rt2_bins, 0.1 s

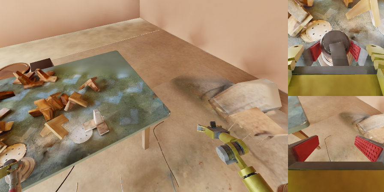R 553 -412 106, 72 0 -69, 0 -100 0, 83. L 305 719 113, 61 20 -77, 31 -95 0, 58. Base. Camera 60 0 915, 69 0 -73, 0 -100 0

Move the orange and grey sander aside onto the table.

0 128 128 128 128 128 128 0 125 129 125 128 128 129 202 128 128 128
